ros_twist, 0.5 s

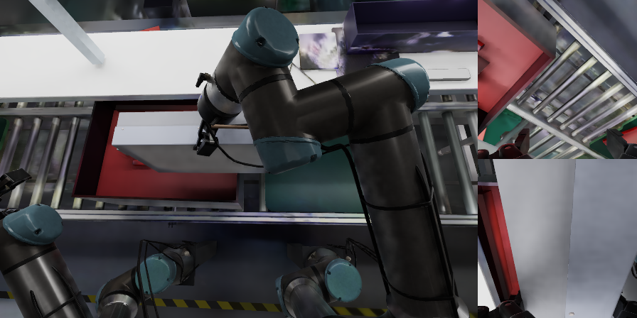R 369 104 544, -1 49 -87, -100 0 2, 86. L 249 629 461, 39 34 -86, -66 75 0, 88. Camera 156 -27 1037, 28 7 -96, 2 -100 -7

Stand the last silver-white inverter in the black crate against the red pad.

right_twist: {linear: {x: -0.011, y: 0.049, z: 0.000}, angular: {x: 0.00, y: 0.00, z: 0.00}}
right_gripper: {position: 0.045}
left_twist: {linear: {x: 0.000, y: 0.000, z: 0.000}, angular: {x: 0.00, y: 0.00, z: 0.00}}
left_gripper: {position: 0.088}
